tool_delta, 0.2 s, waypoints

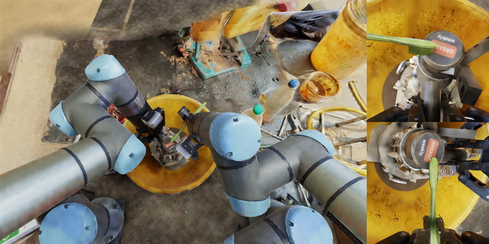R 22 549 233, -23 86 46, -70 -47 54, 10. L -82 620 206, 33 91 -24, -58 0 -81, 21. Camera 747, 0 92 39, 100 0 0

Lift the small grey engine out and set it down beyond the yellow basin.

R488497489500499500490 L500500500500500500479
